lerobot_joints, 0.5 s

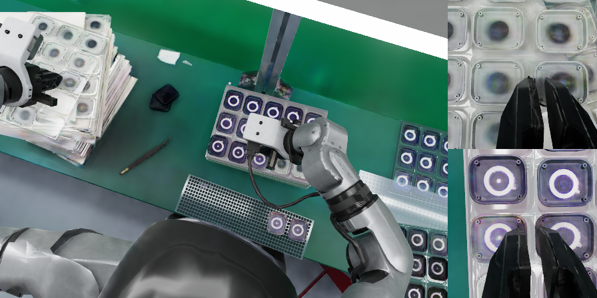R joints -61 -25 54 7 2 44 62, 274 15 56, -6 45 -89, 99 15 1, 11. L joints 58 84 77 -5 -83 68 -12, 200 383 183, 53 5 -84, 10 -99 0, 8. Camera 102 20 720, 20 9 -98, 43 -90 0
{"right_j1.pos": -60.9, "right_j2.pos": -25.1, "right_j3.pos": 53.6, "right_j4.pos": 7.1, "right_j5.pos": 2.3, "right_j6.pos": 43.6, "right_j7.pos": 61.9, "right_grip.pos": 13, "left_j1.pos": 57.9, "left_j2.pos": 84.3, "left_j3.pos": 77.0, "left_j4.pos": -5.3, "left_j5.pos": -83.1, "left_j6.pos": 67.9, "left_j7.pos": -12.1, "left_grip.pos": 10}

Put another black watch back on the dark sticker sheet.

{"right_j1.pos": -60.8, "right_j2.pos": -25.2, "right_j3.pos": 54.0, "right_j4.pos": 6.9, "right_j5.pos": 2.4, "right_j6.pos": 44.1, "right_j7.pos": 62.3, "right_grip.pos": 12, "left_j1.pos": 57.7, "left_j2.pos": 83.9, "left_j3.pos": 76.3, "left_j4.pos": -5.5, "left_j5.pos": -82.8, "left_j6.pos": 67.5, "left_j7.pos": -12.3, "left_grip.pos": 8}
